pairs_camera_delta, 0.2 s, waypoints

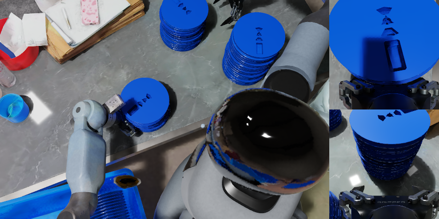R 209 -379 1434, -60 39 70, -23 -92 31, 103. L -127 39 1370, 35 8 94, 56 78 -27, 103. Camera 1311, 0 -33 -94

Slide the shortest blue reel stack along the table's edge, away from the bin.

R: rotation rx=+0.0 ry=-0.1 rz=+0.0 | L: position x=+42 y=-9 z=+3 rotation rx=+0.0 ry=+1.4 rz=+1.7
